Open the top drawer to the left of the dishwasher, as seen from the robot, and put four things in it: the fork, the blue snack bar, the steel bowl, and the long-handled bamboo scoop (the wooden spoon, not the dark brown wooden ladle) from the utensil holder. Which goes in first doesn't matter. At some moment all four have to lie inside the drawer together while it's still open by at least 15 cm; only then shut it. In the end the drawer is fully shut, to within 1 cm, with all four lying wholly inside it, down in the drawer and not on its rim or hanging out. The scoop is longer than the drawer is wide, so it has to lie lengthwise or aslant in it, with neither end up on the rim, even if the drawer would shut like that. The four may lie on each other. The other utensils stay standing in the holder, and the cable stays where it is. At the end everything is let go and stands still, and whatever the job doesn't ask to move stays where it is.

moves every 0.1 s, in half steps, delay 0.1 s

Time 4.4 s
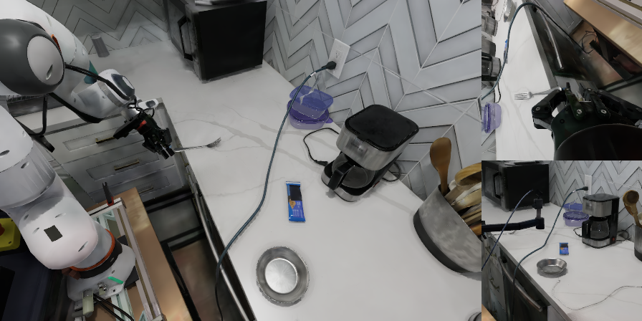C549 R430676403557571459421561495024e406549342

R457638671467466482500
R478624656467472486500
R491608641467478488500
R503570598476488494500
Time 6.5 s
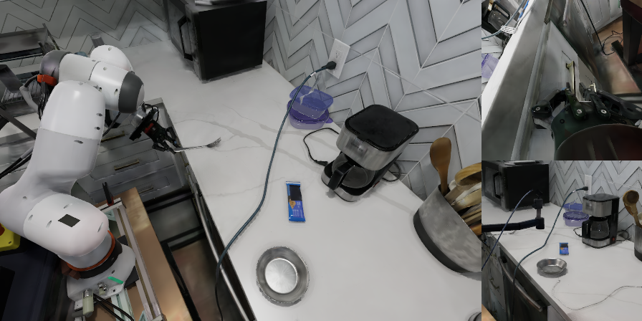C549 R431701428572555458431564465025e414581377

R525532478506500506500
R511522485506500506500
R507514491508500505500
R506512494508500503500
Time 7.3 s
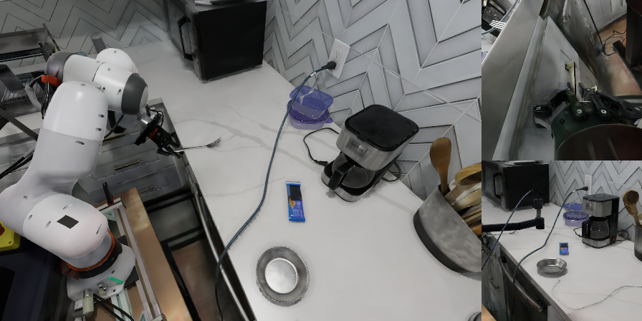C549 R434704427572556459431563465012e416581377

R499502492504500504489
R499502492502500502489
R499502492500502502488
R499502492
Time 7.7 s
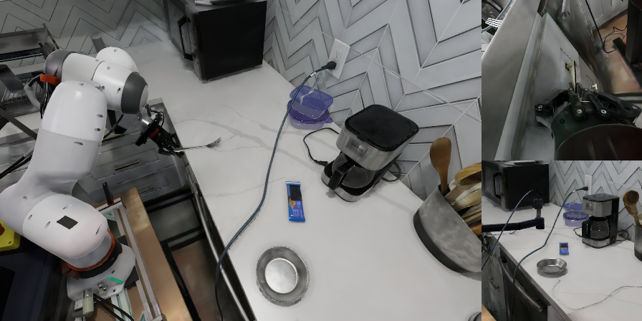C549 R434704427571558460430563466012e416580376

R499502492
R499502492
R499502492
R487502487
R475502480
R446502468
R419502453
R386502437
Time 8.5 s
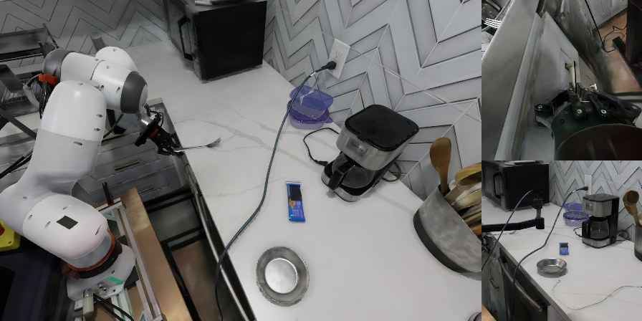C549 R432705426572558461430563467012e415579375

R361502425
R346502418
R340502416494504500490
R342502416494504500490
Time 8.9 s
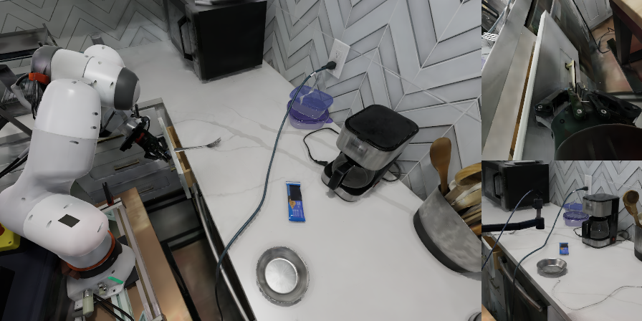C549 R415705418572559462430564467012e410577375

R346502420494504500490
R361502427494504498490
R373502432494504498490
R398502445494504498490
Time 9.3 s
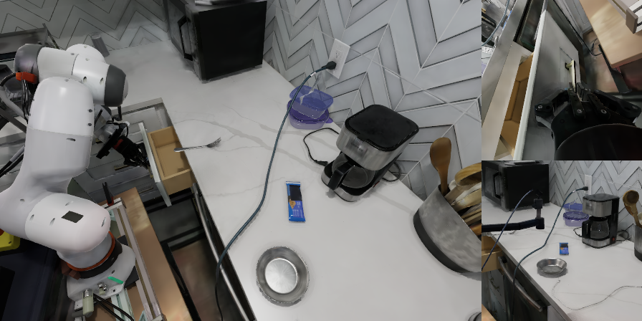C549 R396705408572559462430564467012e403576376

R417502453492504499490
R446502468492504499490
R464502476492504499490
R477502482492504499490
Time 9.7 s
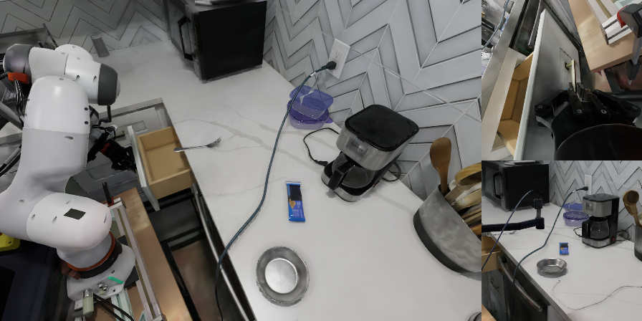C549 R388705405572559463430564467012e399576376

R481502483492506499490
R481502483492506499490
R481502483492506499490
R481502483492506499490
R481502483492506499490
R479500483492506499514
R479500483492506499513
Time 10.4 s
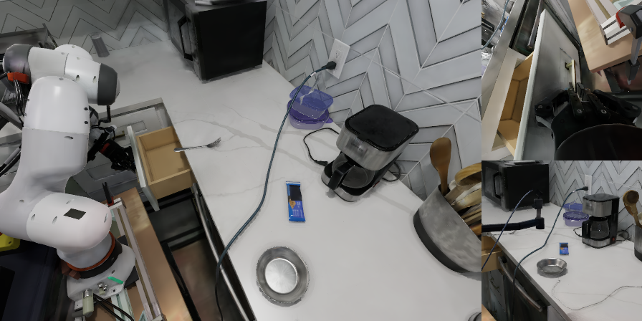C549 R388705405572559463430564467012e399576376

R479498483492506499513
R482494493494502498500
R472474500485502513500
R458456501478502530500
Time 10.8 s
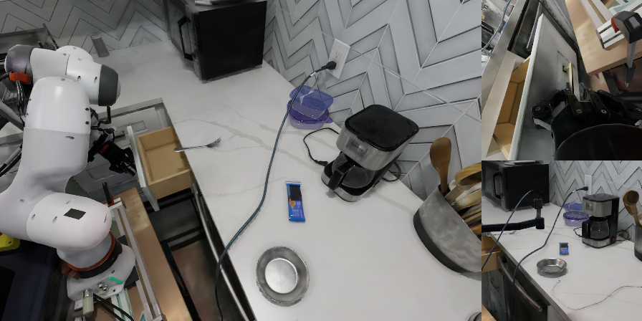C549 R387705402571559460429563467025e400576376

R460426495488516525500
R468398494503528516500
R489364493518544503500
R509340487530554492500
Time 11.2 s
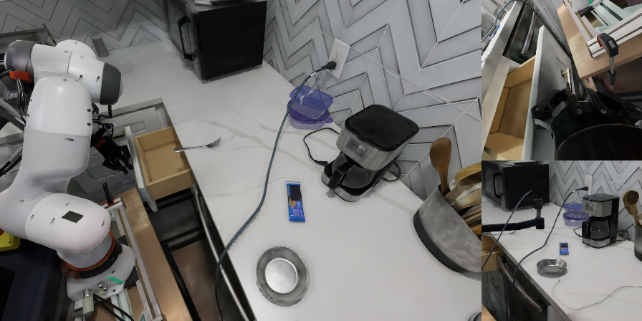C549 R381696400558564449419554476025e403570371

R554342492535560488500
R588352498537558486500
R623378508537556489500
R639404515538556493500
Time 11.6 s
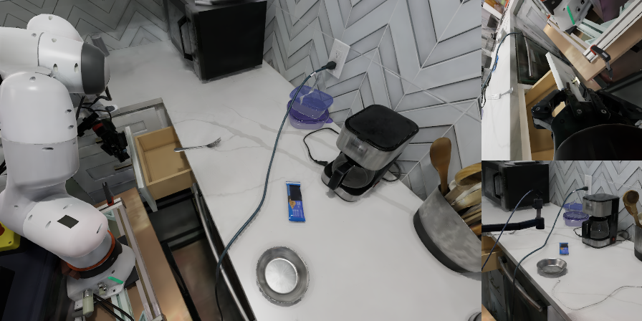C549 R389676400545569443421560511025e405557357

R656424520540560495506
R668436521540566497506
R674440523542570499506
R674442523544572501500
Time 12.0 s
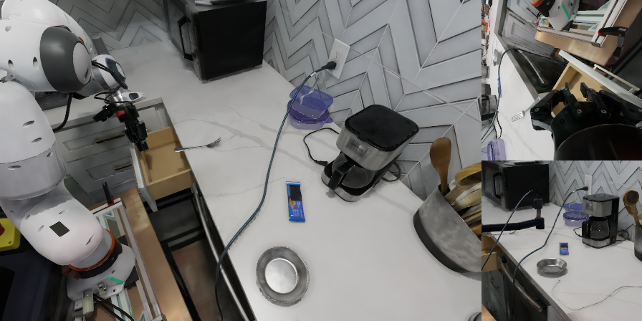C549 R414668403526579444432556547032e408548343

R667442517550570503500
R661442511556568502500
R648442500568562501500
R640440489578558501500
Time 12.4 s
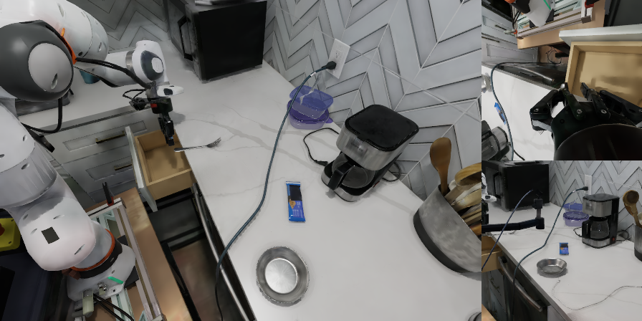C549 R439662406504591460458538582033e407543331

R615440478578546499500
R594442470572538495500
R552454474550520493500
R521468483528506492500
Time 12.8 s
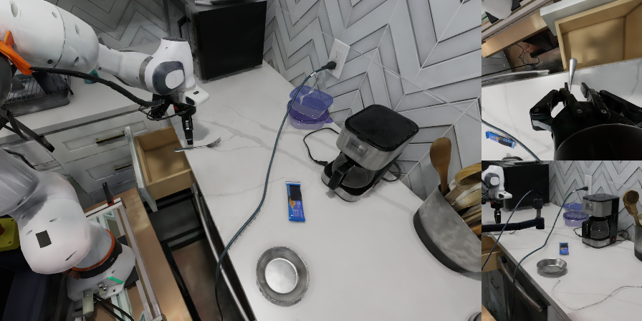C549 R456657403497600494482506598033e399540319

R502478494514498493500
R496482504508494495500
R499484510506492496500
R501484512506492496500
